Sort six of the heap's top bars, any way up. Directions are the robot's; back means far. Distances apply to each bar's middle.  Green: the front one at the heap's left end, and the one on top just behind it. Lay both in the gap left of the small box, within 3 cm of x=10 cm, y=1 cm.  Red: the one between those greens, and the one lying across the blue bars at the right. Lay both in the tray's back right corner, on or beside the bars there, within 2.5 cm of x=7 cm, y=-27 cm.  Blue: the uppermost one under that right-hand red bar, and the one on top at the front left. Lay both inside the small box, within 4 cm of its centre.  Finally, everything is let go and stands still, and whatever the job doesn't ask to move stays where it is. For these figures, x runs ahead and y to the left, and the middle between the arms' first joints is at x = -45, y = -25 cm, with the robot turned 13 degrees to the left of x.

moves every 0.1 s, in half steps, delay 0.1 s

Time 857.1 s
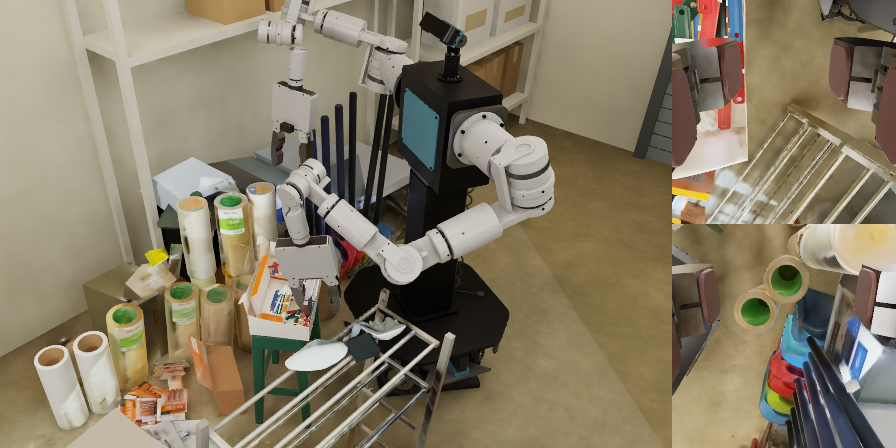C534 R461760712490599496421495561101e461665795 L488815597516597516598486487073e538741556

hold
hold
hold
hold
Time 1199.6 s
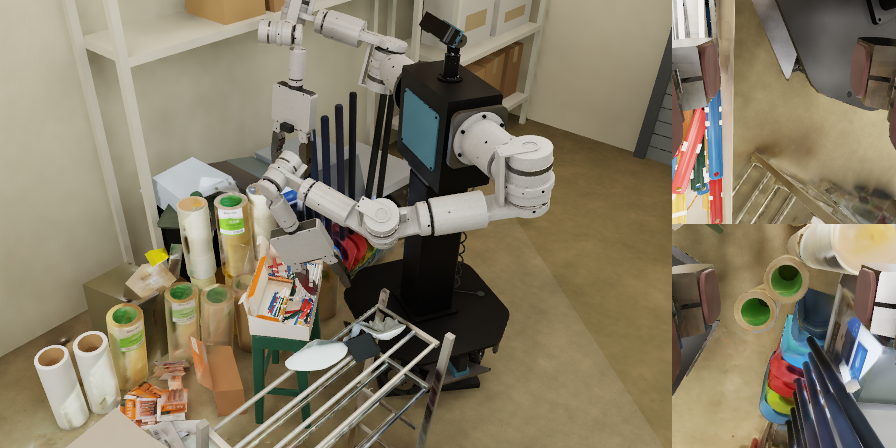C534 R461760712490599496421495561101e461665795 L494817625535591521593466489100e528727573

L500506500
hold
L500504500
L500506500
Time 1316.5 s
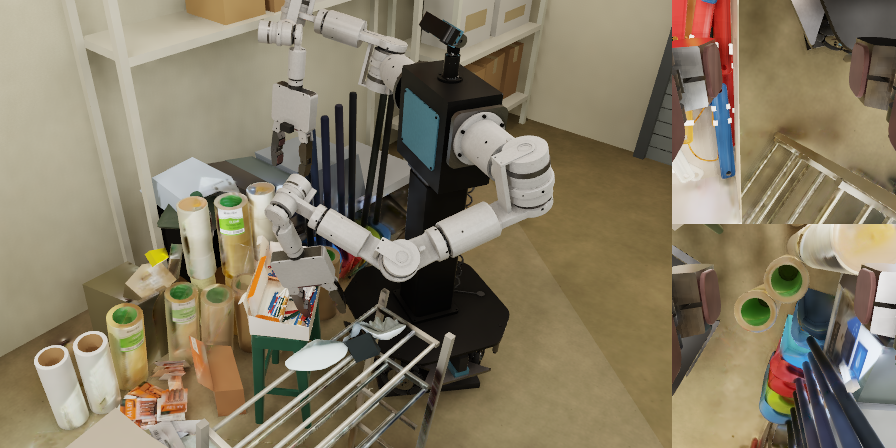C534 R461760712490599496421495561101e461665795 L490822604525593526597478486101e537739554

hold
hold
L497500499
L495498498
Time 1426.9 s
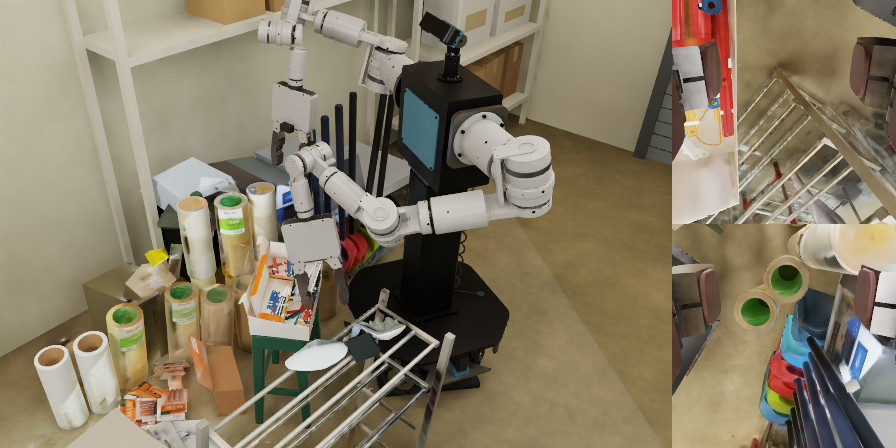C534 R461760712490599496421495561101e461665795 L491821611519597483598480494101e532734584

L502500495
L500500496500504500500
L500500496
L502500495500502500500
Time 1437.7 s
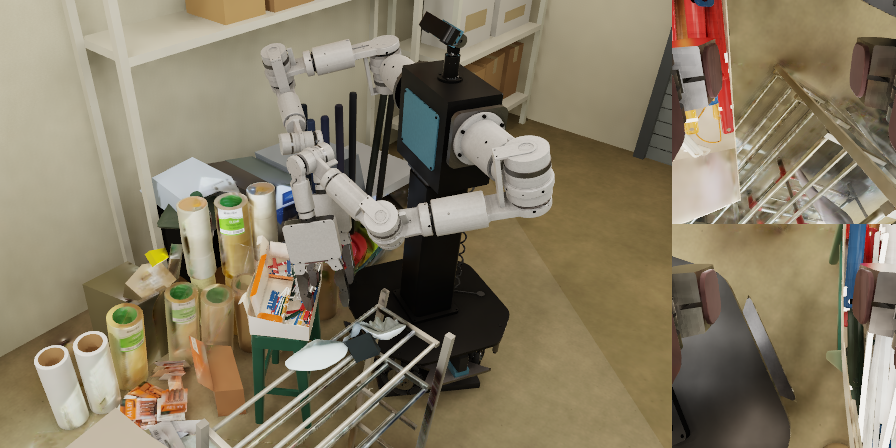C534 R496821636509589456402516512101e454701757 L492821609518597482598480491101e533735583

hold
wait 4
R503500501
R504500500
R504500500
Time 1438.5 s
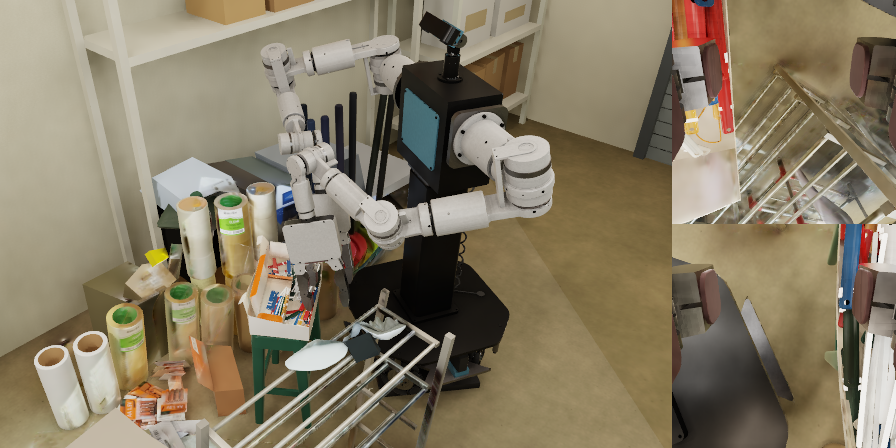C534 R496821636509589456402516512101e453701757 L492821609518597482598480491101e533735583

R505500502
R505500502
R504500500
R504500500
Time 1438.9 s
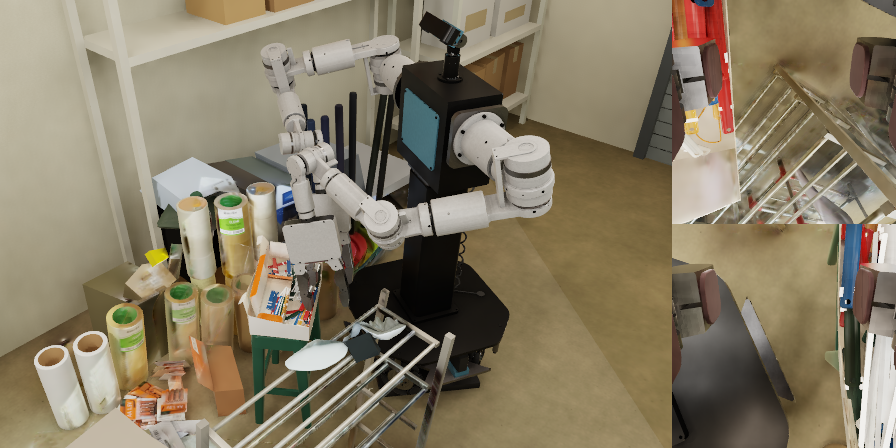C534 R496820636509589456402516512101e453701757 L492821609518597482598480491101e533735583

R504500500
R506500499
hold
hold
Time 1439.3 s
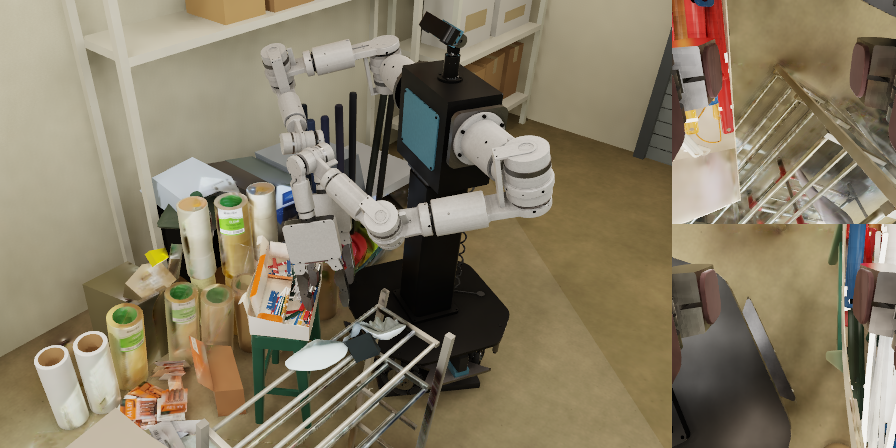C534 R497821636508589456402516513101e454701757 L492821609518597482598480491101e533735583

hold
hold
hold
R500504500
R500504500
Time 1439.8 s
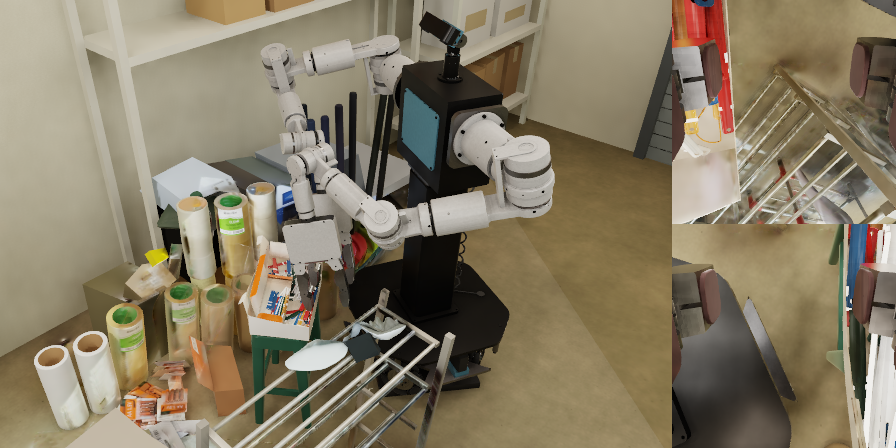C534 R497821636508589456402515513101e454701757 L492821609518597482598480491101e533735583

R500504500
hold
R500504500
R499504498
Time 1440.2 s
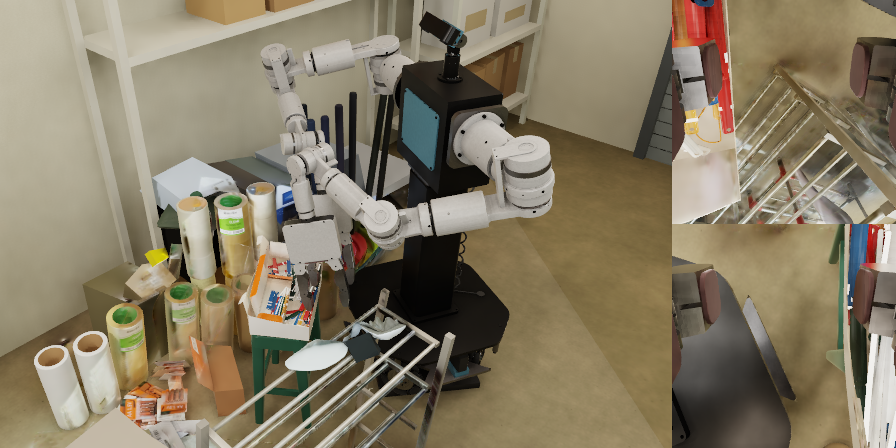C534 R497821636508589456402515512101e454701757 L492821609518597482598480491101e533735583

R500500500
R500500500
hold
hold
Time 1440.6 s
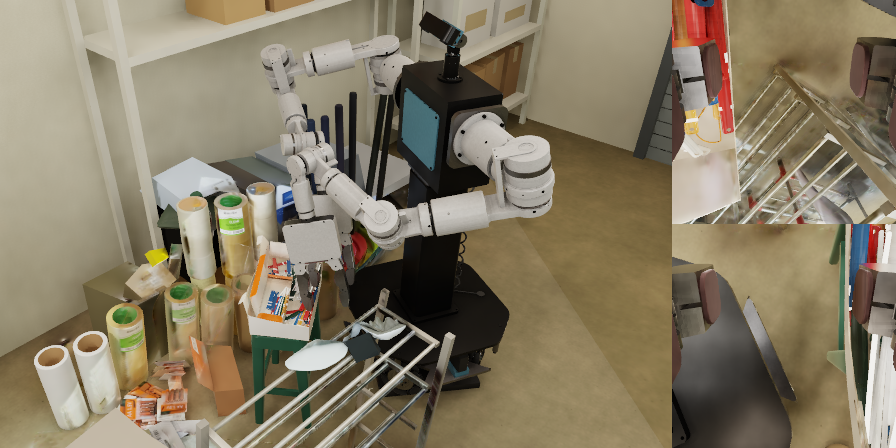C534 R497821636509589456402516512101e454702756 L492821609518597482598480491101e533735583

R499498498
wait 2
R498498496
R499498494
R502500495
R501500497
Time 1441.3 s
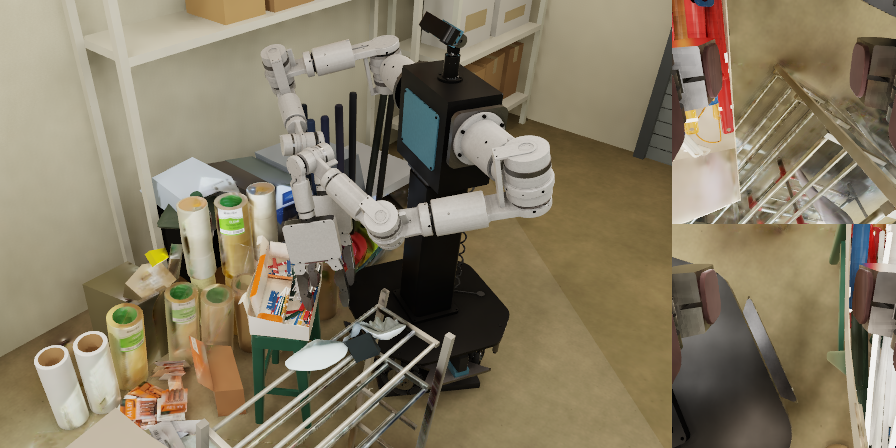C534 R497821636509589456402516512101e454702756 L492821609518597482598480491101e533735583

R500500496
R499500494
R499500494
R500498496
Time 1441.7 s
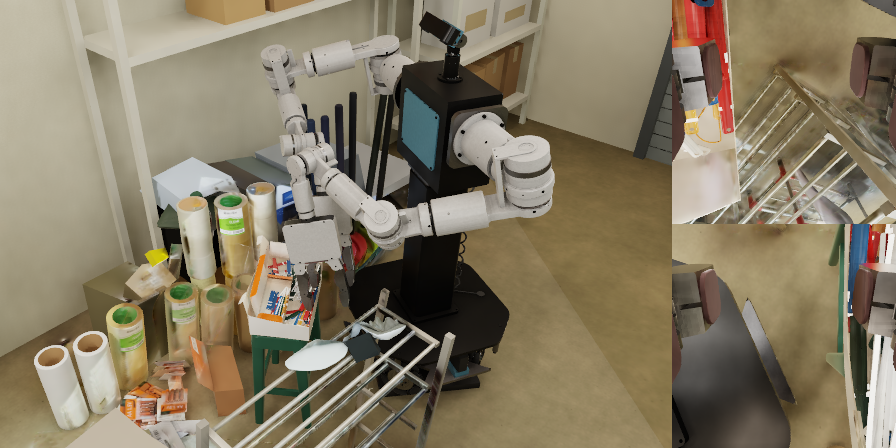C534 R497822635508589456402515512101e454702755 L492821609518597482598480491101e533735583

R501500497
R500500496
R499498494
R500498496
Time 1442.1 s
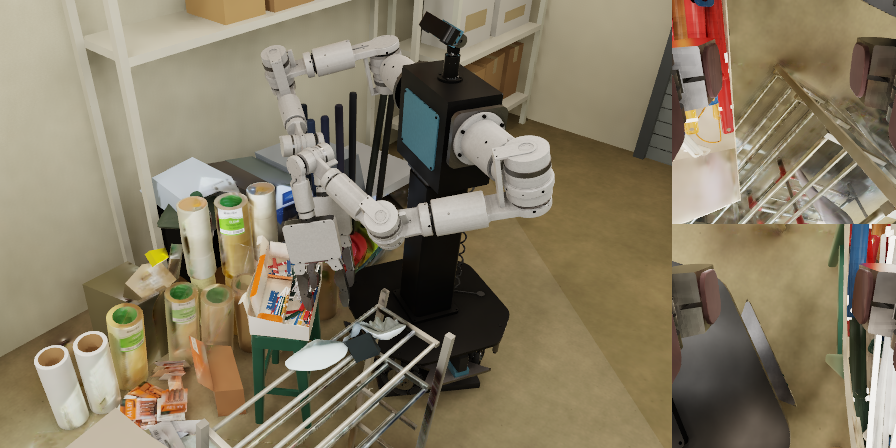C534 R496822634508589456402515512101e454702754 L492821609518597482598480491101e533735583

R500500496
R500500496
R500500496
R500500496
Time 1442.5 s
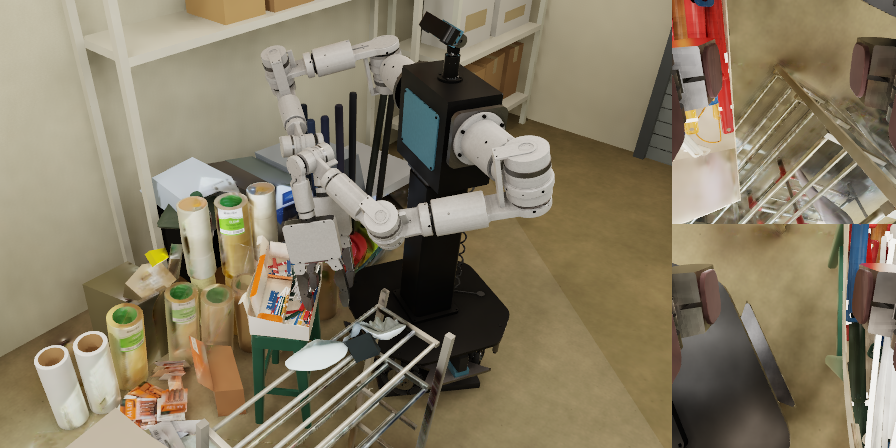C534 R496822633508589456402515512101e454702754 L492821609518597482598480491101e533735583

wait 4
R503500501
R501498502
R499498503
R500500504
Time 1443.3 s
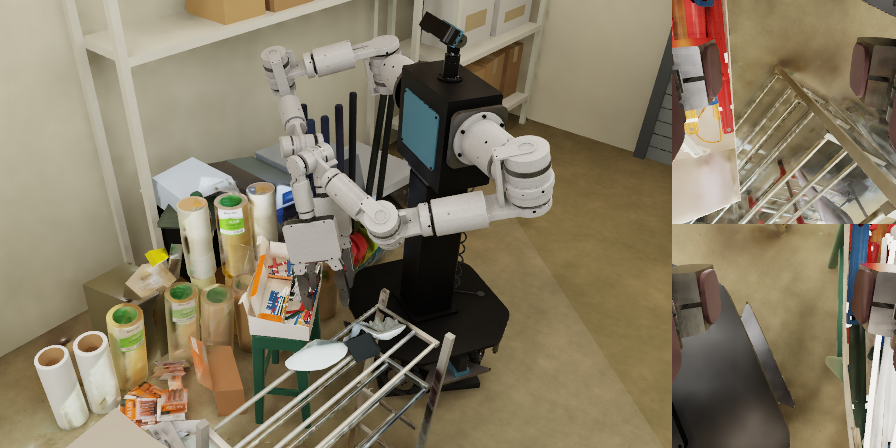C534 R496822633508589456402515512101e454702753 L492821609518597482598480491101e533735583

R501500506
R501500506
R500498504
R502500504
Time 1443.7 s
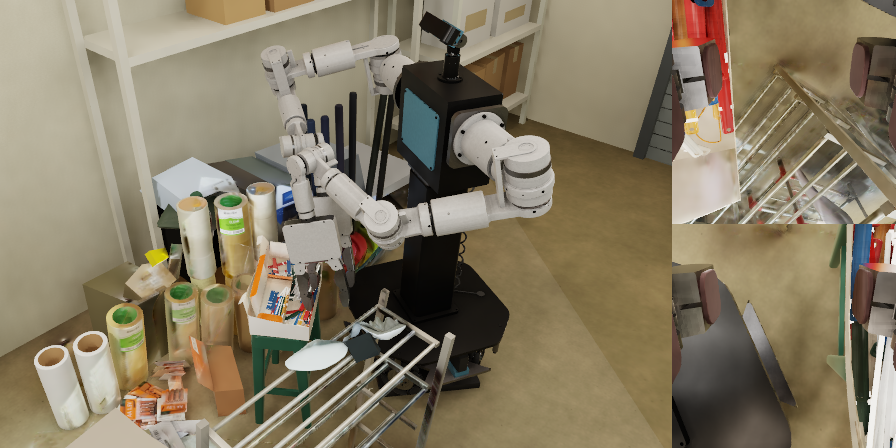C534 R497821633509589456402515512101e454702754 L492821609518597482598480491101e533735583

R502500504
R500500504
R501500506
R501500506
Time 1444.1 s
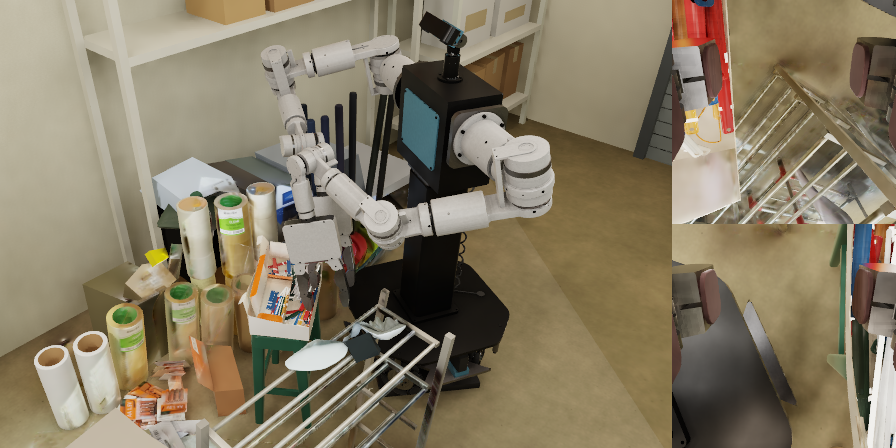C534 R497821634509589456402516512101e454702755 L492821609518597482598480491101e533735583

R501500506
hold
hold
hold
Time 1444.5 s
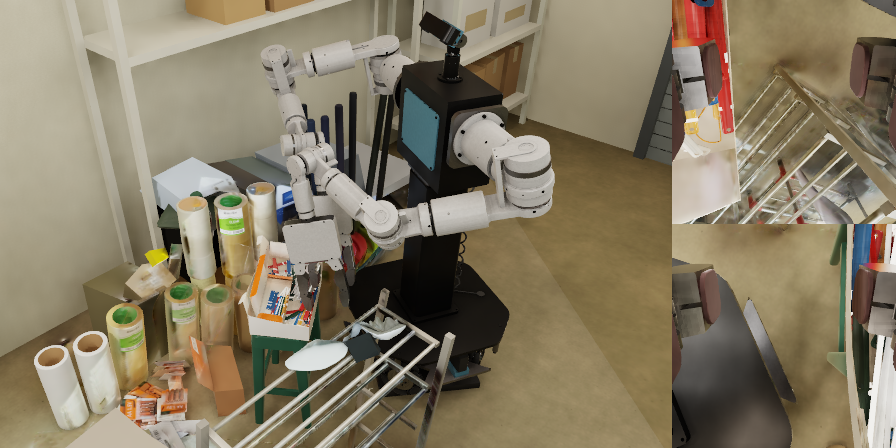C534 R497821635509589456402515512101e454702755 L492821609518597482598480491101e533735583

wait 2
R500502500
R500504500
hold
R500504500
hold
R503504501
hold
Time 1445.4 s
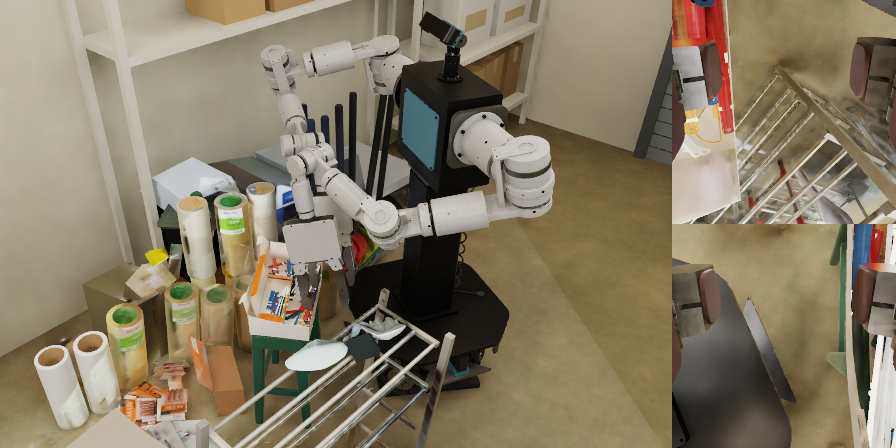C534 R497822635509589456402515512101e454702755 L492821609518597482598480491101e533735583

R500504500
hold
R500504500
R500504500
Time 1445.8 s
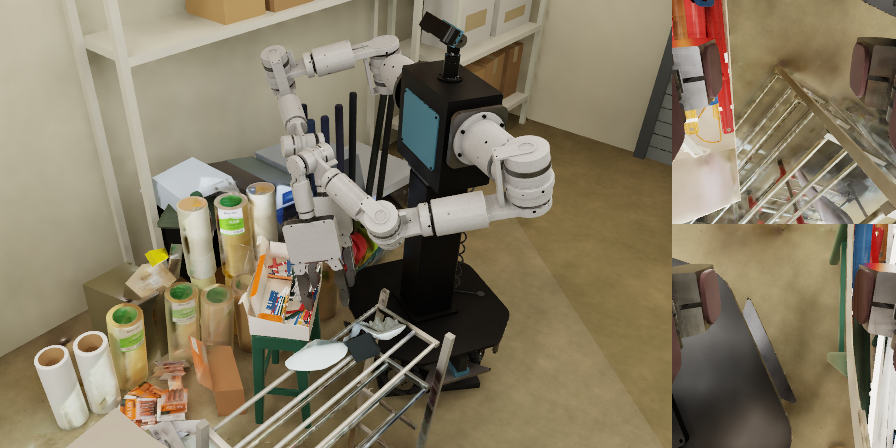C534 R497822635509589456402515512101e454702755 L492821609518597482598480491101e533735583

R500500500
R500500500
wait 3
R500502500
R501502497
R499502498
hold
R502502499
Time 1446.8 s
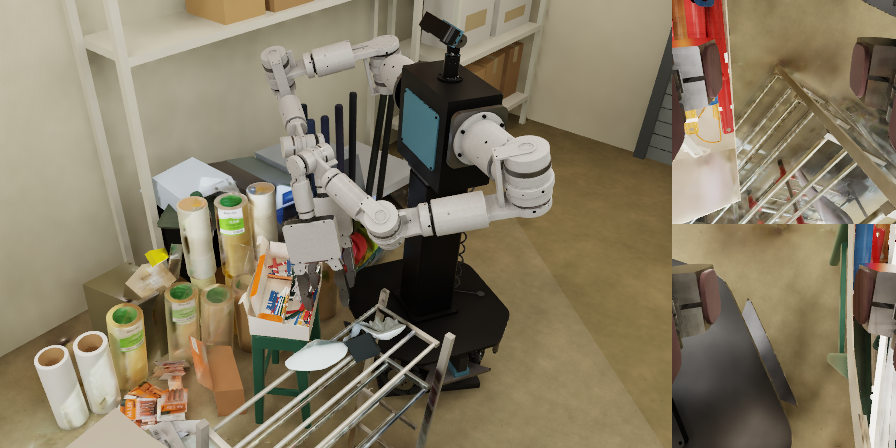C534 R497823635509589456402515512101e454703755 L492821609518597482598480491101e533735583

R501504497
R500504496
R499500494
R498502496
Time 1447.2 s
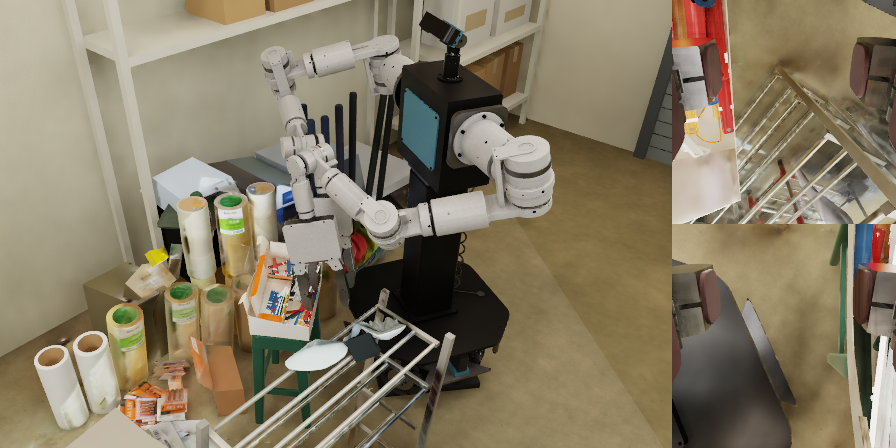C534 R497823634509589456402516512101e454703755 L492821609518597482598480491101e533735583

hold
R501498502
R502498499
R498500496
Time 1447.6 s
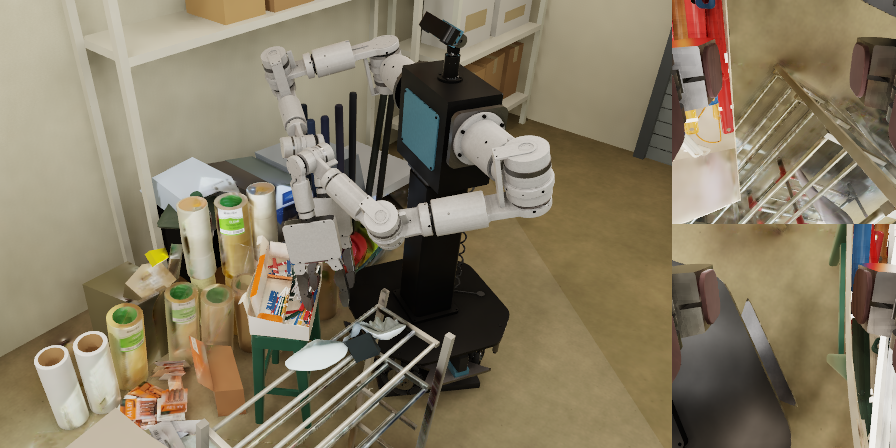C534 R497823634508589456402515512101e454703754 L492821609518597482598480491101e533735583

R500504496
R501502497
R499502498
R501504497
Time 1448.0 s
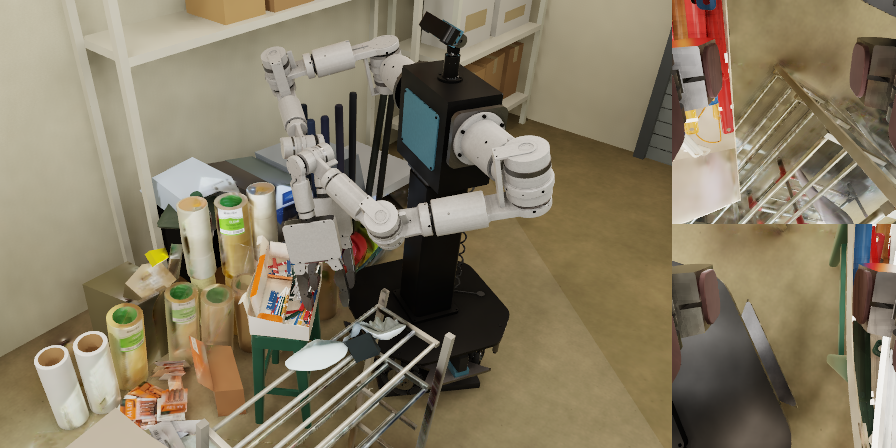C534 R497823634508589456402515512101e454703754 L492821609518597482598480491101e533735583

R501504497
R500500500
R500500500
hold
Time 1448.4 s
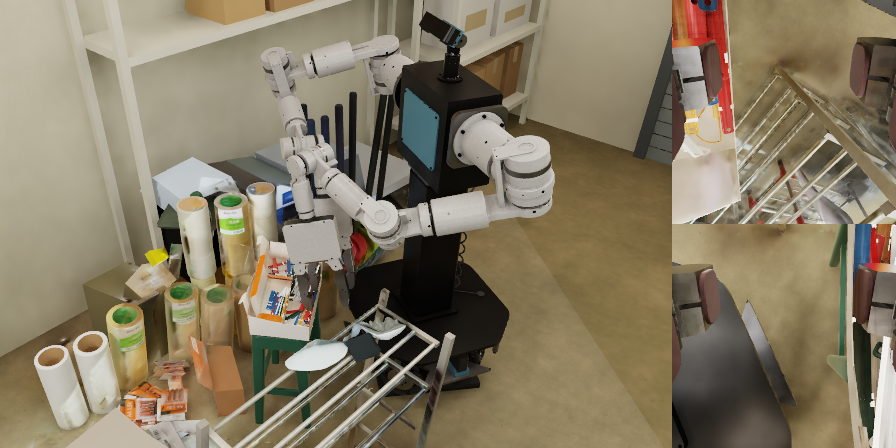C534 R497823633508589456402515512101e454703754 L492821609518597482598480490101e533735583

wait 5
L501500502500502500500
L502500504497504499500
L503502505
L503502505496504502500
hold
L502500504
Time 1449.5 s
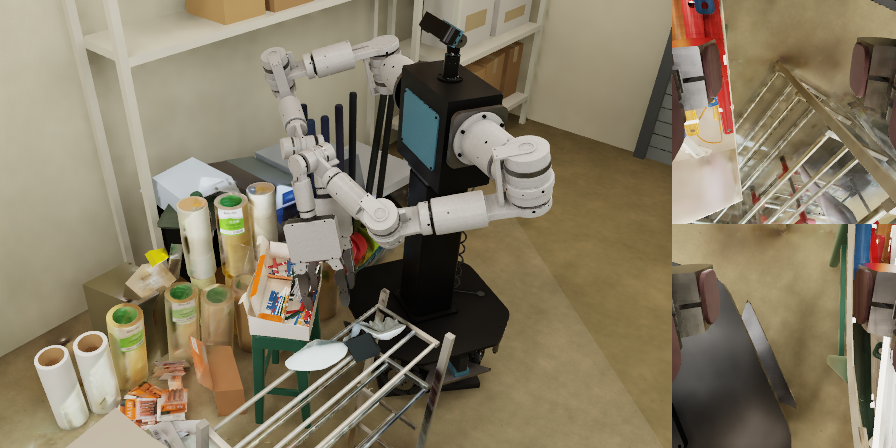C534 R497823633508589456402515512101e454703754 L492821610518596480597480489101e533735584

L502502504
L502502504
L502502504
L500502504e505504515
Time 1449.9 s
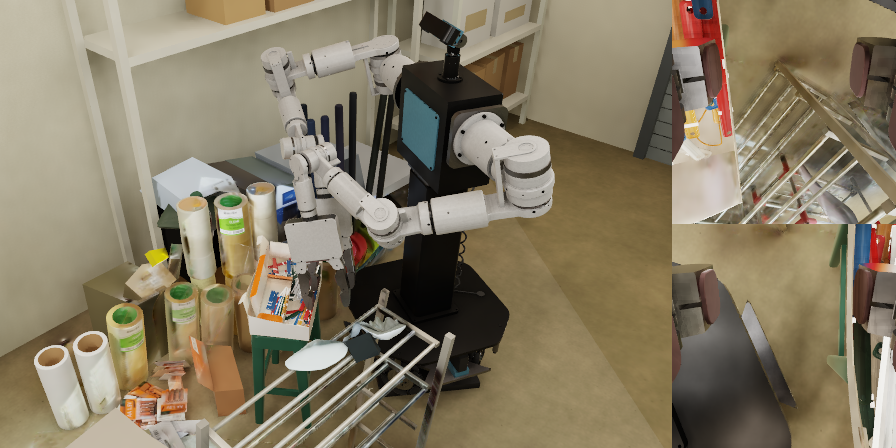C534 R497823633508589456402515512101e454703754 L493822610517596479597480488101e533735585

L502504504e505504515
L503504507
hold
hold
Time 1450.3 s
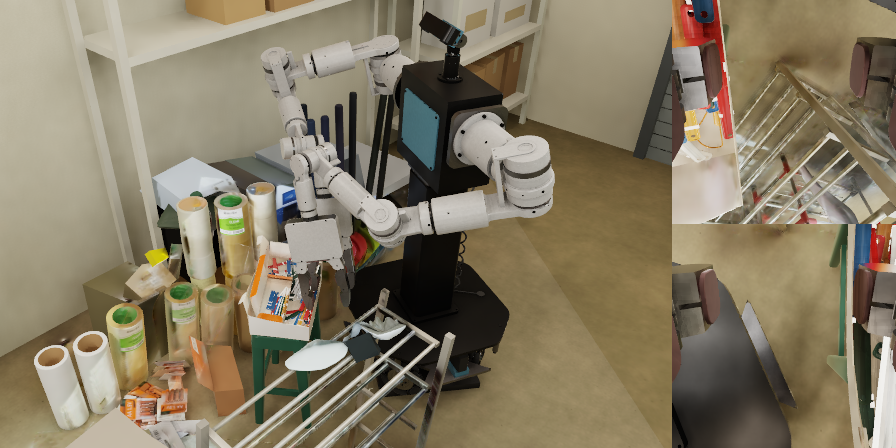C534 R497823633508589456402515512101e454703754 L493822611517596479597480488101e534736586

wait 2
L501502502
L502502504
L502502504
hold
L500502500
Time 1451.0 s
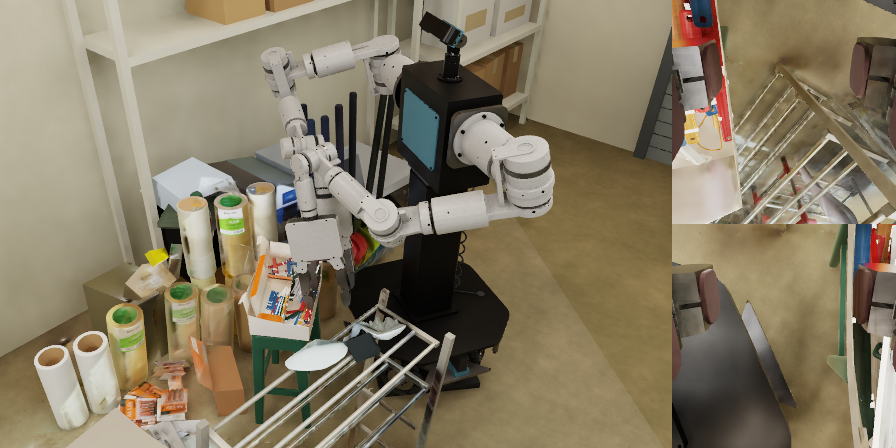C534 R497823633508589456402515512101e454703754 L493822612517596479597480488101e534736587

L500504500
L500504500
L500504500
L500504500
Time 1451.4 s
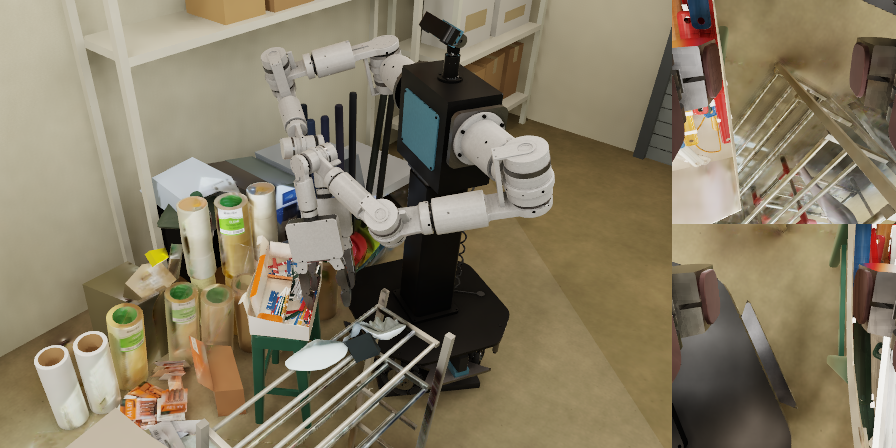C534 R497823633508589456402515512101e454703754 L493823612518596479597480488101e534736587

hold
L498504501
L500504500
L500500500
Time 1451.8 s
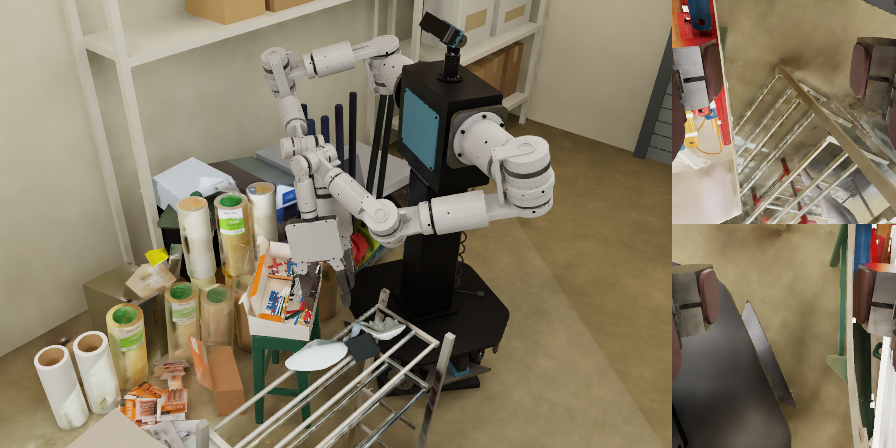C534 R497823633508589456402515512101e454703754 L493823612517596479597480488101e534736587

hold
hold
L500496500
L500496500
L501496502
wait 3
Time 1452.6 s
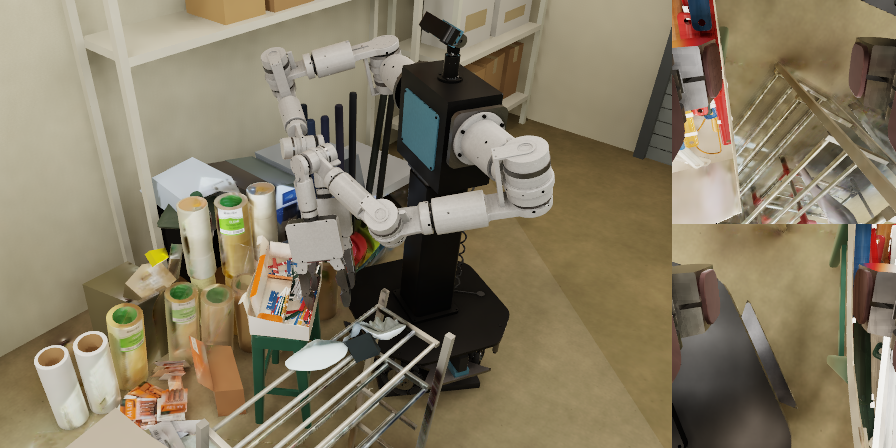C534 R497823633508589456402515512101e454703754 L493823612517596479597480488101e534736587

hold
hold
hold
hold
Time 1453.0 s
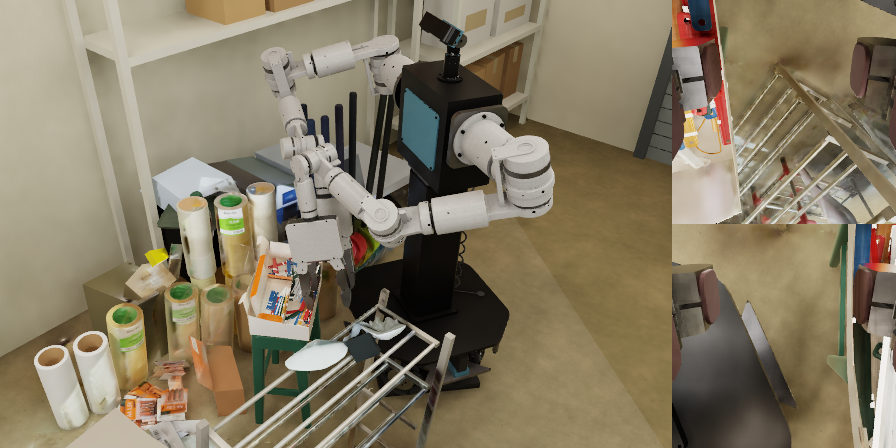C534 R497823633508589456402515512101e454703754 L493823612517596479597480488101e534736587

hold
L499500503
hold
L500500504
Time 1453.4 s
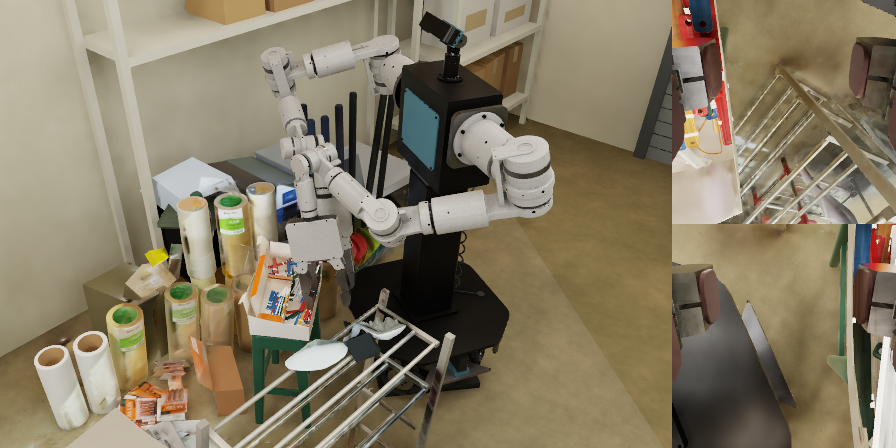C534 R497823633508589456402515512101e454703754 L493823612517596479597480488101e534736587

hold
L500500504
L501500502
hold
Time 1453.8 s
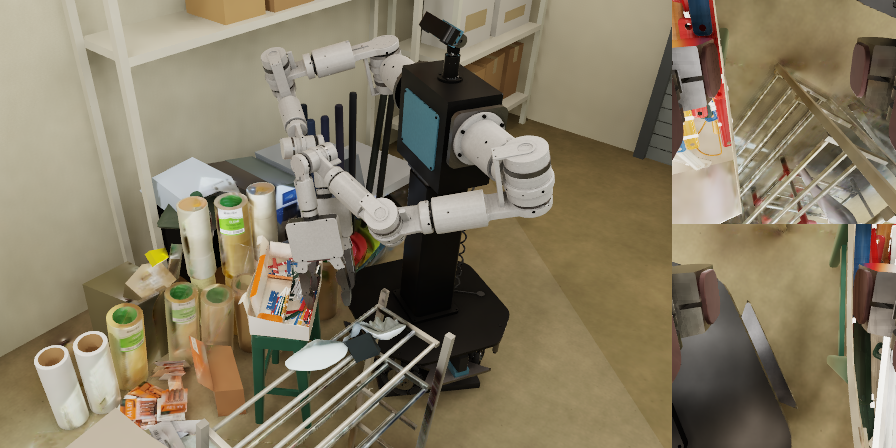C534 R497823633508589456402515512101e454703754 L493823613517596479597480488101e534736588

hold
hold
L500502500
hold
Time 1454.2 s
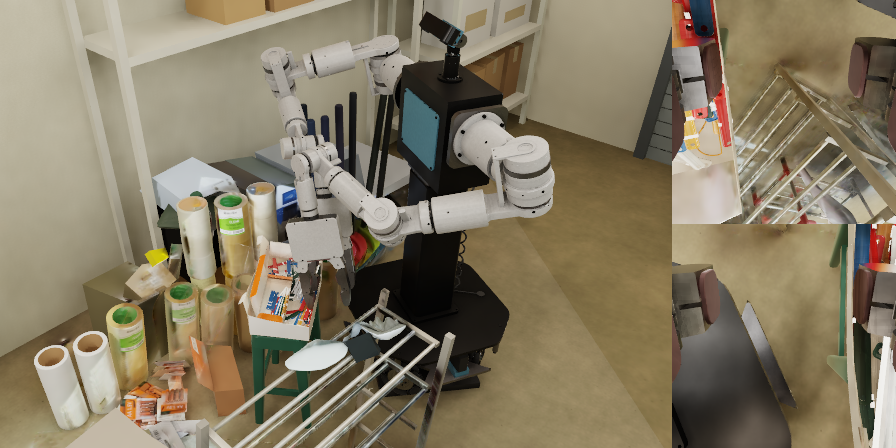C534 R497823633508589456402515512101e454703754 L493823613517596479597480488101e534736588

hold
hold
hold
hold
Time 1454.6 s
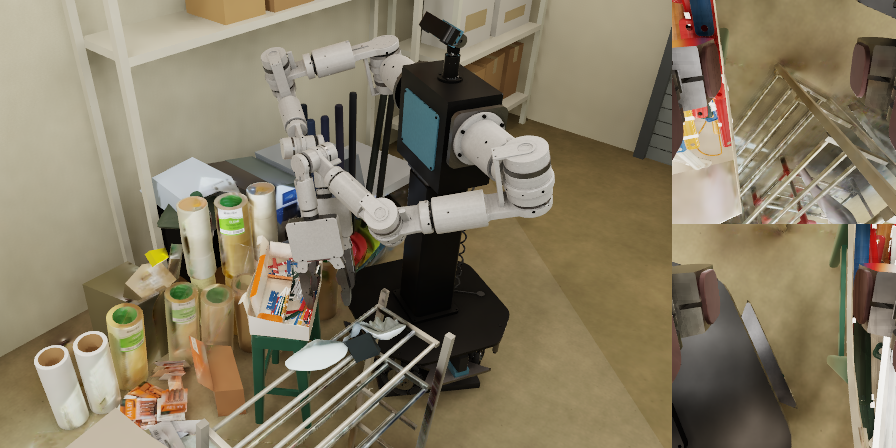C534 R497823633508589456402515512101e454703754 L493823613517596479597480488101e534736588

hold
hold
hold
hold
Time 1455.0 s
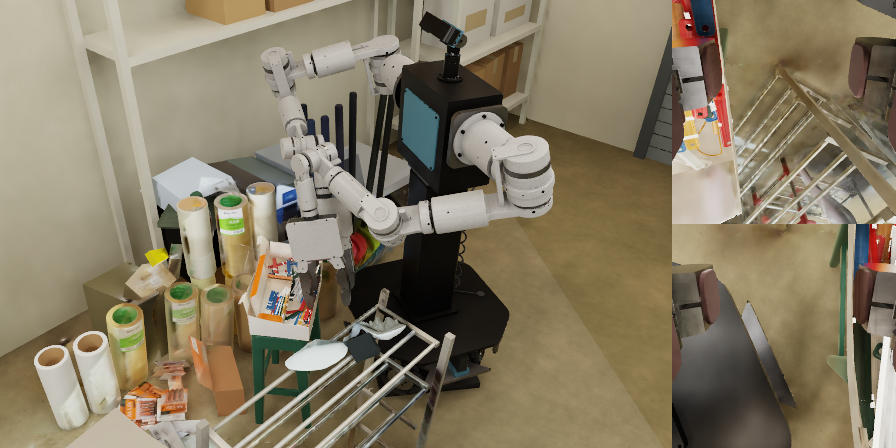C534 R497823633508589456402515512101e454703754 L493823613517596479597480488101e534736588

hold
hold
hold
hold
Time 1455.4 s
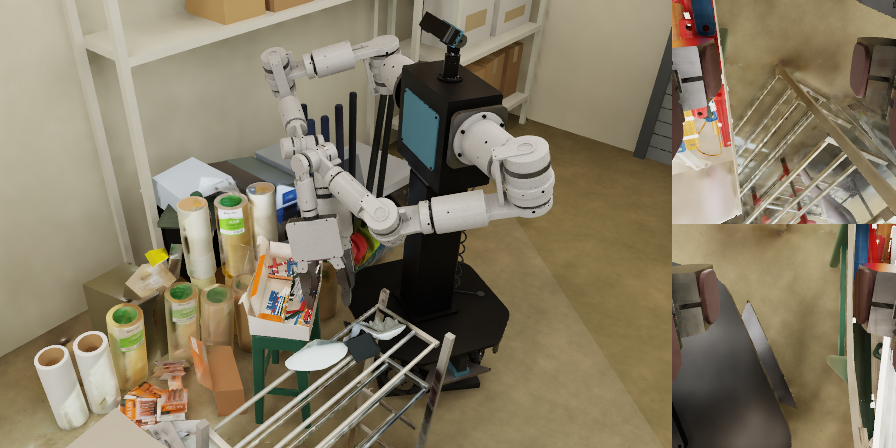C534 R497823633509589456402515512101e454703754 L493823613517596479597480488101e534736588

hold
hold
hold
hold
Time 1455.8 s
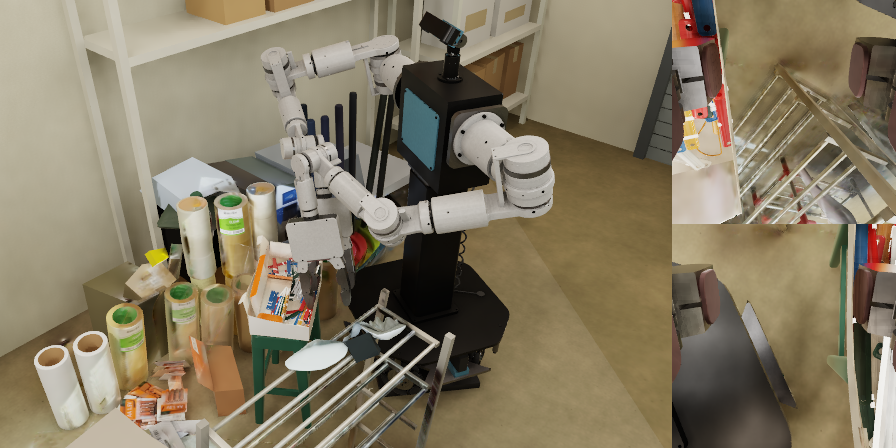C534 R497823633509589456402515512101e454703754 L493823613517596479597480488101e534736588

hold
hold
hold
hold
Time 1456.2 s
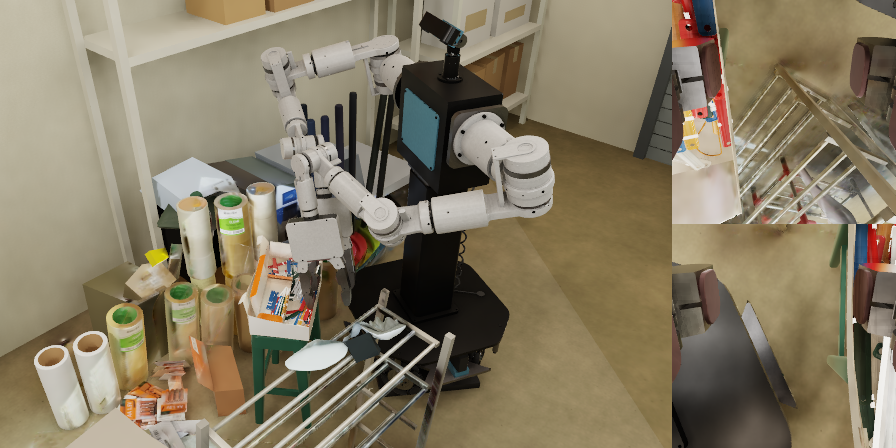C534 R497823633509589456402515512101e454703754 L493823613517596479597480488101e534736588

hold
hold
hold
hold
